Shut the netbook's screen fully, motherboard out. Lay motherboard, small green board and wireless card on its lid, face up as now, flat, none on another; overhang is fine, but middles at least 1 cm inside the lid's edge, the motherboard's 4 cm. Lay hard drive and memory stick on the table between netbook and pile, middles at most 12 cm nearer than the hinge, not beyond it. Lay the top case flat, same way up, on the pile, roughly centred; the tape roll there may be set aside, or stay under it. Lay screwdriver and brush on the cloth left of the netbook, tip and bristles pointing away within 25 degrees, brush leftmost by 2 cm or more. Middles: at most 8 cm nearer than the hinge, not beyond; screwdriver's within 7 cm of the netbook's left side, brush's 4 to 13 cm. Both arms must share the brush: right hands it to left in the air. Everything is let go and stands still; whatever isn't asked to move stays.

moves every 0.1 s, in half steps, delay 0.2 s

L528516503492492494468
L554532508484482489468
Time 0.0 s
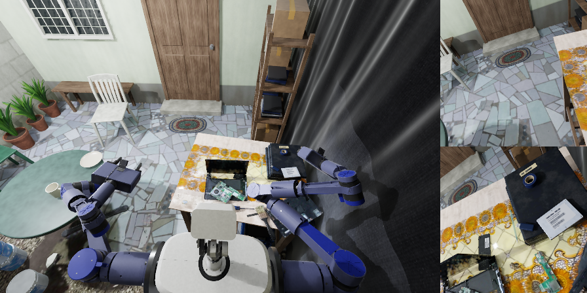C548 R598670389502563578583543464083e539687352 L399669381504535594595529485083e339685358

L582544511477476487480e592420554
L599554512473472483494e598412544
L601556512471470483500
L603558512471470483500
L607560512469470481500e601468526
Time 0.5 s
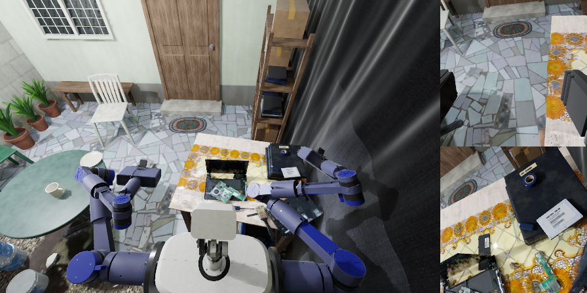C548 R598670389502563578583543464083e539687352 L420682383490555583599510505052e360673368

L605560512469470481500e585470515
L603556512471470481500
L602558510471470481500
L602560510469470481500e570488503
L607562512469470479500e562480499
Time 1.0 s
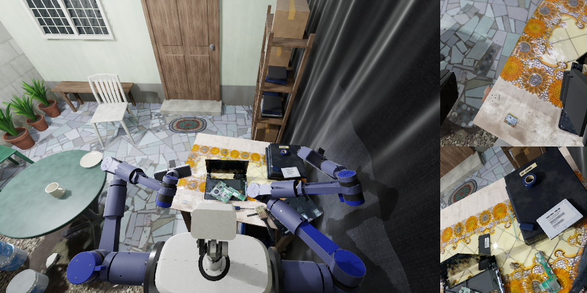C548 R598670389502563578583543464083e539687352 L451700387481580557593496537052e388669374

L605556512471470479500
L605558512469468479500
L605560512469468479500
L606560510469470477500e568526495
L606560510469470477500e568528491
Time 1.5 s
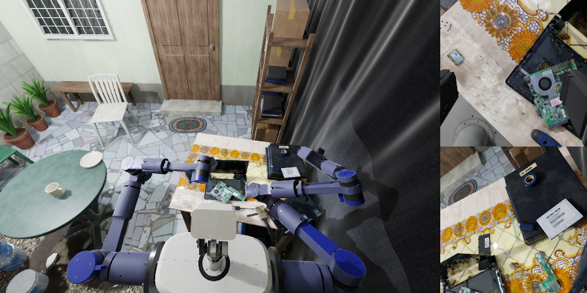C548 R598670389502563578583543464083e539687352 L479716390486595526576493564052e407673374

L607558512469468479500
L604562510473472481500
L602566510477476483500
L599570512486488491500
L593572514
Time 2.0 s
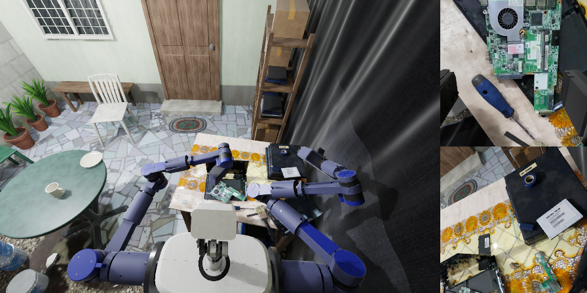C548 R598670389502563578583543464083e539687352 L507734394499600501556499583052e427681369

L575558511
L556544508
L528522505
L508504500
hold
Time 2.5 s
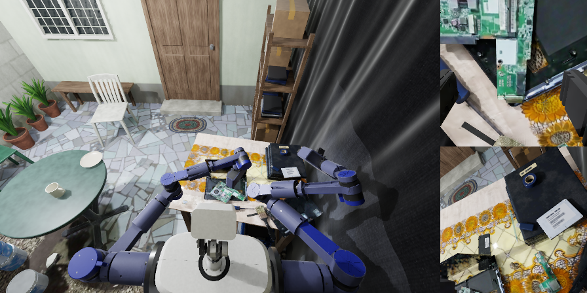C548 R598670389502563578583543464083e539687352 L522746395499600500556500583052e442686362

hold
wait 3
L504524498
L508550496
L510568494
L510576494500502500500
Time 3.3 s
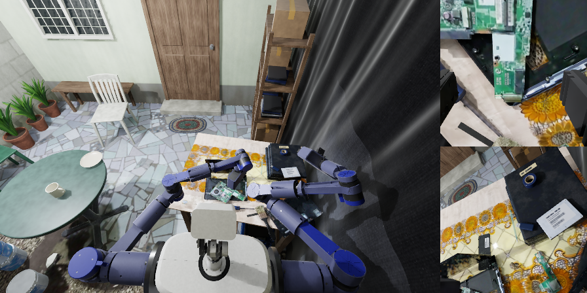C548 R598670389502563578583543464083e539687352 L522750395500600500557500582052e444689361

L508574494
L506570496
L504550498
L502532498
L500514498
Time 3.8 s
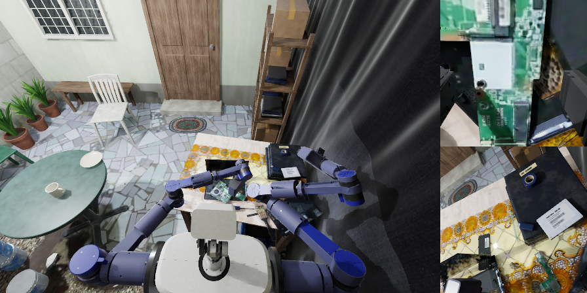C548 R598670389502563578583543464083e539687352 L524768394500600500557501582052e445697360

L500504500
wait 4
L500502500
L500504500
L500506500
L500506500
L500504500
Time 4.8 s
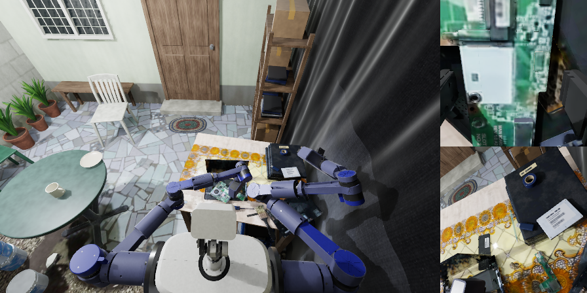C548 R598670389502563578583543464083e539687352 L524770394500600500557500582052e445699359

L500504500
L500504500
L500506500
L500506500e496492504
L500504500e496490504
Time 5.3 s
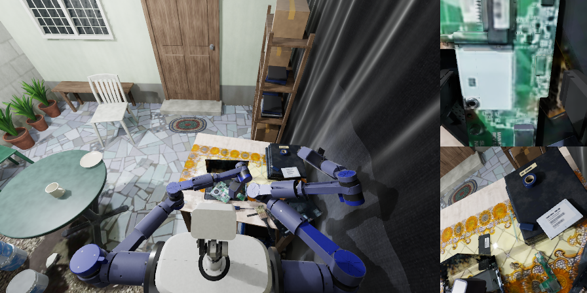C548 R598670389502563578583543464083e539687352 L524771394500600500557500582052e445699359

hold
hold
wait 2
L500498498
L500496500
hold
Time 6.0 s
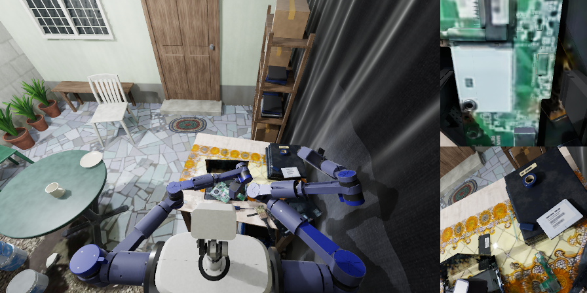C548 R598670389502563578583543464083e539687352 L524772394500600500557500582052e445698359

hold
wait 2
L500500500500500500460
L500500498500500500460
L500500500500500500462
L500500500500500500465
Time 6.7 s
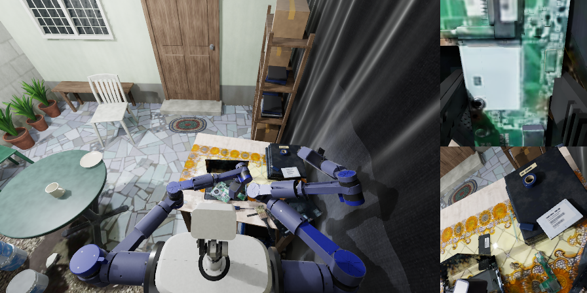C548 R598670389502563578583543464083e539687352 L524772394500600500558500582037e445698359

L500500500500500500465
L500500500500500500465
L500484500
L500468500
L484442499
L468422497500504500490
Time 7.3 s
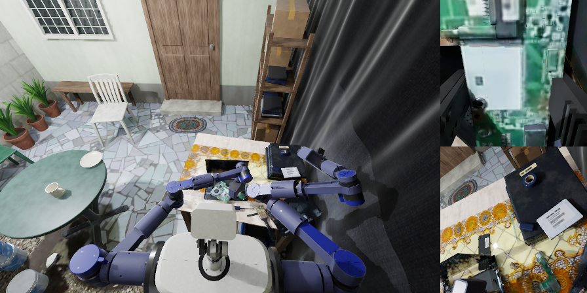C548 R598670389502563578583543464083e539687352 L524769394500600500558500582037e442697361

L424448501500508500490
L388480497500510500490
L370496497500512500490
L372496495500512500490
L372496495500510500490
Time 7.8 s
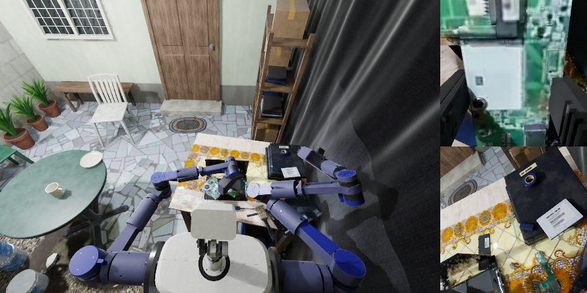C548 R598670389502563578583543464083e539687352 L500758392500600500565500576037e417695371

L374496495500510500490
L374498495500512500490
L372498493500512500490
L374498493500510500490
L376498493500510500490
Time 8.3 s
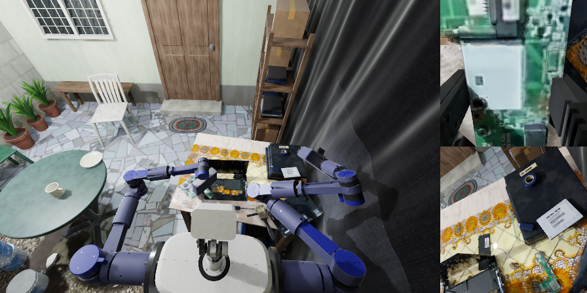C548 R598670389502563578583543464083e539687352 L467757390500600500573500568037e385699373

L402498496500508500490e411522476
L424498497500506500490e433520477
L462500498
L488500500
hold
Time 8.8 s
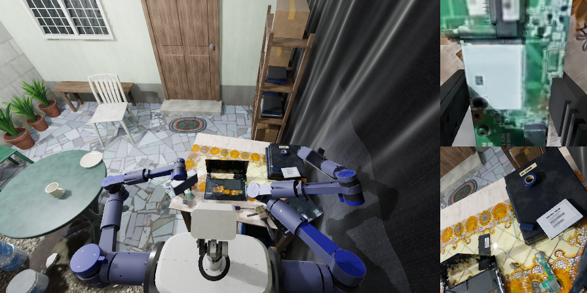C548 R598670389502563578583543464083e539687352 L447756389499600500577501564037e367702370

hold
R500492506502498496500e502502502
R499468526508494488500e512504508
R494436550513490475500e525510515
R483410571517484463500e539514520
R466394587520478455500e549516526
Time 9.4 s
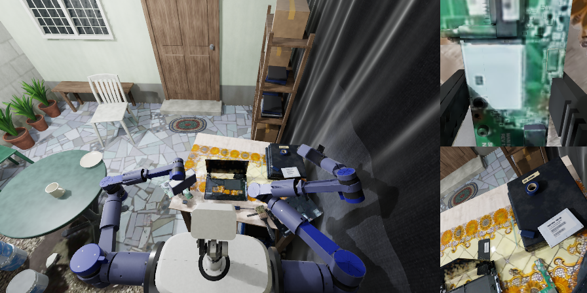C548 R596661397505557582590533472083e544688355 L447756389499600500577501564036e365702369

R440392599520474449500e561520528
R412404604516468445500e571522529
R390432605510464442500e579522529
R376474605504464444500e585524527
R372522605494466448500e591524522
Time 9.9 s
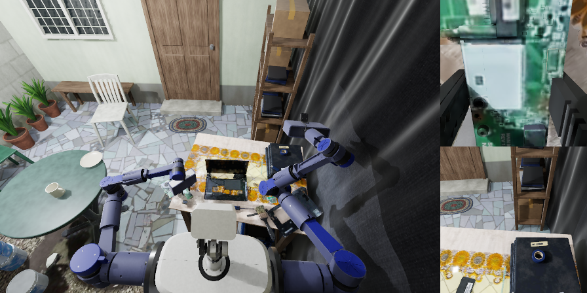C548 R578638421504542591600493499083e559693361 L447756389499600500577501564036e365702369

R382572601484468451500e593520518
R406612592478472457500e593518514
R437644581473478465500e590516510
R469658567469484473500e584512505
R494654552469490479500e574508501
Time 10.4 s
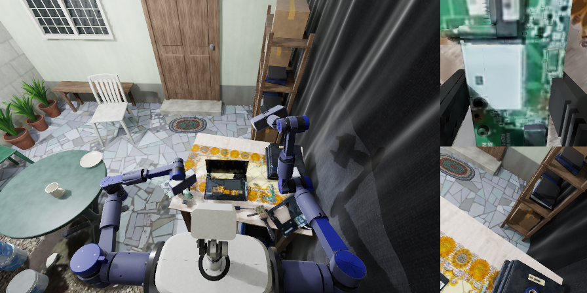C548 R548664448498557582583456533083e583698365 L447756389499600500577501564036e365702369

R512632538471496485500e560504500
R519602523478500491500e544502498
R514558511488500494500e528502499
R506522506e512502500
R502504502
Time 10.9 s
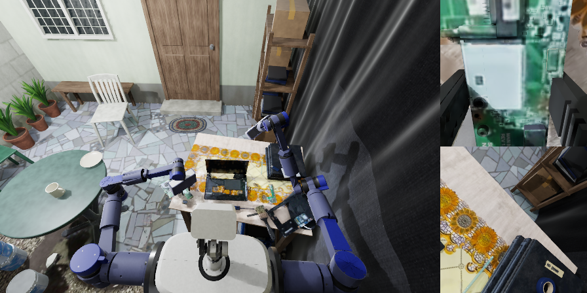C548 R550690455502572569578455544083e595699366 L447756389499600500577501564036e365702369

hold
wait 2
R496498502502500500500e500500500
R484490507506496498500e500496500
R468482511512492496500e498488502
R451474514518490493500e498482502
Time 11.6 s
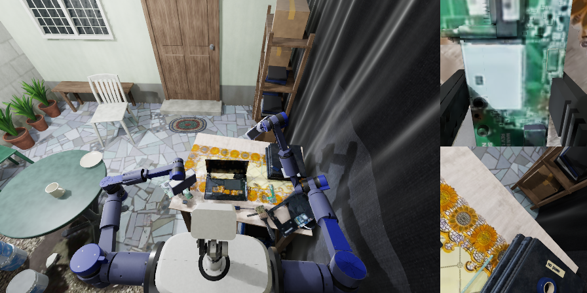C548 R549689456502571571577454544083e596698366 L447756389499600500577501564036e365702369

R435466517522486489500e494476502
R419460517525482487500e492468502
R405458516529478487500e492464502
R394458512531476485500e492460502
R382458507533472483500e492454502
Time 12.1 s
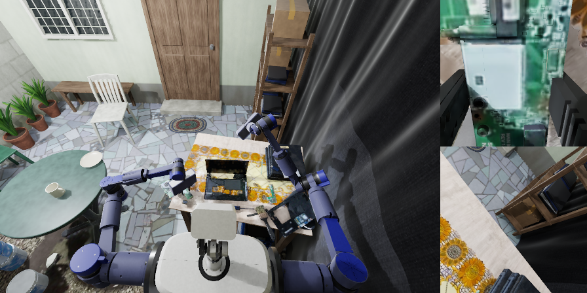C548 R530680460497554584565437543083e595692366 L447756389499600500577501564036e365702369

R374462499535468483500e492450500
R371470489535466481500e494446498
R369482481535464479500e494442498
R371494475535462477500e494438496
R381510471533460475500e496436492
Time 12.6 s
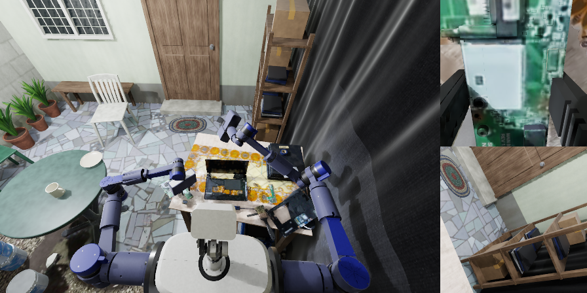C548 R497672459476527593540415535083e594679366 L447756389499600500577501564036e365702369

R392524464529458473500e496434490
R408538464525458471500e498432488
R427548465523460471500e495428484
R451558468521460469500e495426482
R473564473517462467500e497426478
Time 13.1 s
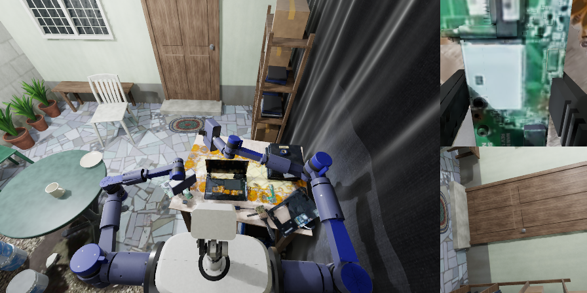C548 R469682449443513581503402518083e592660363 L447756389499600500577501564036e365702369

R497568482513466465500e495428476
R519566487511468466500e495428472
R540560492507472466500e495430470
R558552498505476466500e495432468
R570542503501480468500e493436466
